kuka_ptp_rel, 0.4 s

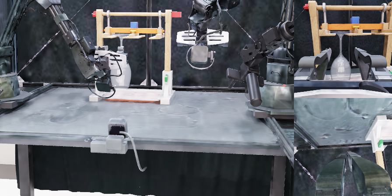R joints 35 -6 28 -31 95 -47, -32 -223 180, 65 -4 -76, 5 100 -1, 0. L joints -15 29 27 90 105 36, 112 87 200, 97 -12 22, -12 -99 -2, 51. Camera -1398 -212 321, 97 12 -19, 12 -99 1

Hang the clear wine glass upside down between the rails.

R: GRIP(40.0)
L: PTP_REL {A1 -0.01, A2 0.09, A3 -0.13, A4 -0.08, A5 0.09, A6 0.02}
L: GRIP(52.4)
